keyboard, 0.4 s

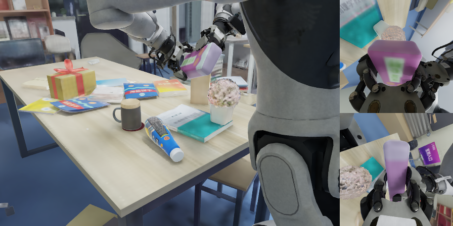R 124 169 924, -45 55 -70, -75 -66 -4, 49. L 87 229 974, 77 64 5, 53 -68 50, 102. Camera 466, 0 39 92, 100 1 0

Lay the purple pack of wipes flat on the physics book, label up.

R> d2 r3 w3 z18 L> d2 s1 x40
